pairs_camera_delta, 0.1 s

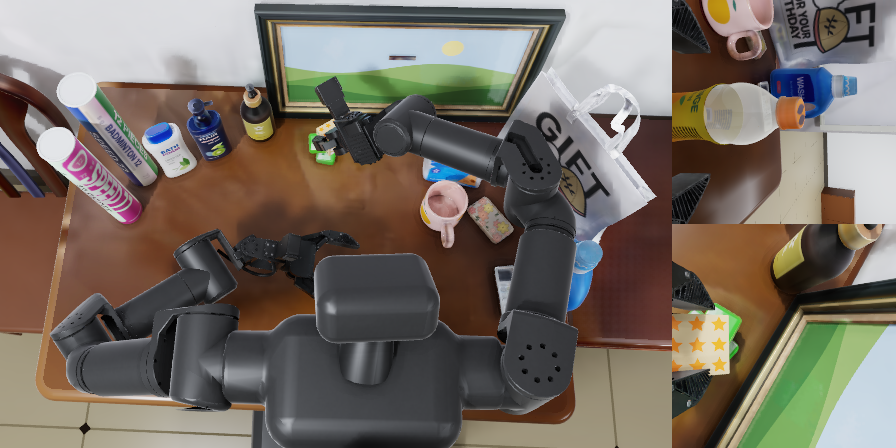R -9 -211 1359, -28 -17 94, 84 -52 16, 54. L 53 102 1242, 95 20 22, -13 95 -29, 101. Camera 1352, 0 -29 -96

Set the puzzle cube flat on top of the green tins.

R: position x=-17 y=-9 z=+25 rotation rx=+0.0 ry=+0.4 rz=+0.1 grip=-14 | L: position x=+32 y=+4 z=+5 rotation rx=+0.0 ry=+0.4 rz=+0.0 grip=+1
